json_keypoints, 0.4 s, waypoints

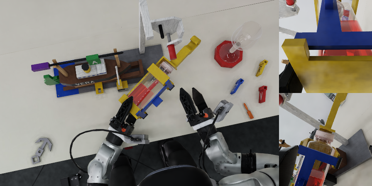R 256 -125 136, 98 19 -3, 8 -56 -83, 81. L 260 30 104, 76 -64 12, -8 -28 -96, 69. Camera 142 39 844, 19 -4 -98, -19 -98 0
{"right": {"points": [138.1, -147.5, 139.8, 251.8, -97.0, 178.0, 260.1, -153.1, 94.8]}, "left": {"points": [169.3, 106.7, 89.7, 256.3, 17.1, 61.8, 263.9, 42.1, 146.8]}}

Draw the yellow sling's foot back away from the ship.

{"right": {"points": [143.2, -128.3, 140.4, 257.2, -84.0, 185.5, 265.5, -130.1, 95.2]}, "left": {"points": [171.5, 83.2, 79.5, 265.3, 1.1, 72.2, 264.8, 23.8, 137.4]}}
